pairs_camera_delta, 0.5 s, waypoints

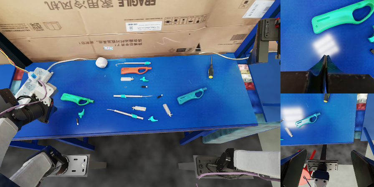R 354 -95 455, 1 -8 100, 100 0 -1, 87. L -365 64 695, 27 -28 92, 86 50 -10, 1. Camera 702, -1 -41 -91

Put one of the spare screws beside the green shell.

R: position x=+0 y=+0 z=+0 | L: position x=+12 y=+17 z=+16 rotation rx=-5.0 ry=+4.0 rz=-0.8 grip=-1
